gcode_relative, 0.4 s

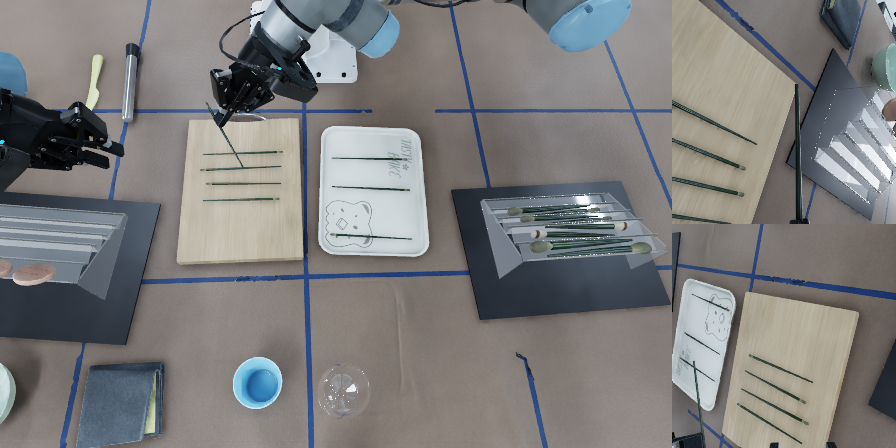R 459 -311 219, -14 55 -82, 20 -79 -57, 35. L 364 -149 185, 32 -62 -72, 33 -64 69, 3. Camera 847 -13 808, -40 8 -91, 6 100 6

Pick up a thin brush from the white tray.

T1 G91 G1 X0.0 Y8.8 Z-1.3 A-0.2 B0.0 C0.3 S35.2
T2 G91 G1 X0.3 Y0.3 Z0.0 A0.1 B0.0 C0.0 S0.0
